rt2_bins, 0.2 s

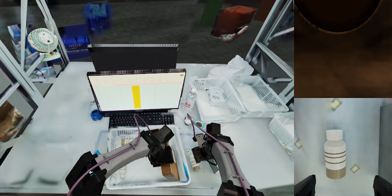R 243 -289 112, 16 -1 -99, 18 -98 4, 58. L 204 -105 137, -8 -43 -90, 7 -90 42, 47. Camera -55 -6 880, 68 0 -73, -1 -100 0

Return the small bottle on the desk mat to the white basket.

0 128 128 128 129 128 127 91 128 128 128 127 128 128 248
